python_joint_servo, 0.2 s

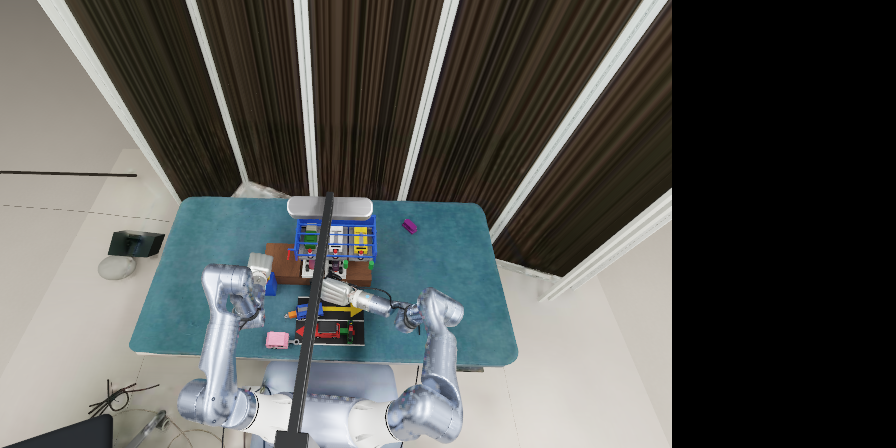R joints 72 -91 -8 -70 -91 56 -52, 447 -4 104, 50 1 -87, -2 100 0, 25, tips -21 98 106, -39 119 132, -34 77 77, -48 82 64, -65 80 58. L joints -100 -78 28 -108 -13 68 22, 456 248 111, 0 0 -100, 100 1 0, 12, tips -6 102 109, 12 111 143, 13 82 72, 32 78 72, 49 80 66. Camera -93 -35 1273, 56 3 -82, 5 -100 0
right.servo_j([1.259, -1.588, -0.137, -1.213, -1.595, 0.980, -0.908])
right.gripper.move(0.025)
right.move_thumb(-0.021, 0.098, 0.106)
right.move_index(-0.039, 0.119, 0.132)
right.move_middle(-0.034, 0.077, 0.077)
right.move_ring(-0.048, 0.082, 0.064)
right.move_little(-0.065, 0.080, 0.058)
left.servo_j([-1.742, -1.369, 0.490, -1.884, -0.221, 1.188, 0.381])
left.gripper.move(0.012)
left.move_thumb(-0.006, 0.102, 0.109)
left.move_index(0.012, 0.111, 0.143)
left.move_middle(0.013, 0.082, 0.072)
left.move_ring(0.032, 0.078, 0.072)
left.move_little(0.049, 0.080, 0.066)

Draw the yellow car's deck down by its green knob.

right.servo_j([1.262, -1.585, -0.133, -1.215, -1.593, 0.982, -0.911])
right.gripper.move(0.031)
left.gripper.move(0.000)
